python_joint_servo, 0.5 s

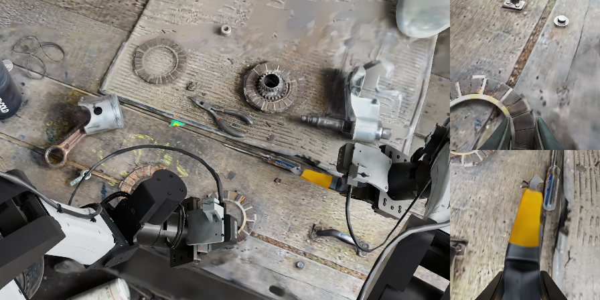R joints -7 130 99 -71 -40 -113, 399 -168 60, -8 66 -75, 98 19 6, 25. L joints -32 99 23 32 26 24, 252 -12 16, 32 -72 -61, -92 -40 -1, 19. Camera 20 -105 1051, 34 14 -93, 38 -93 0
right.servo_j([-0.121, 2.265, 1.722, -1.232, -0.703, -1.980])
right.gripper.move(0.025)
left.servo_j([-0.551, 1.722, 0.402, 0.564, 0.461, 0.415])
left.gripper.move(0.019)

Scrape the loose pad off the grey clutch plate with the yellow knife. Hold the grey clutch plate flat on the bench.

right.servo_j([-0.143, 2.380, 1.686, -1.218, -0.770, -2.030])
right.gripper.move(0.008)
left.servo_j([-0.568, 1.714, 0.396, 0.558, 0.460, 0.407])
left.gripper.move(0.005)
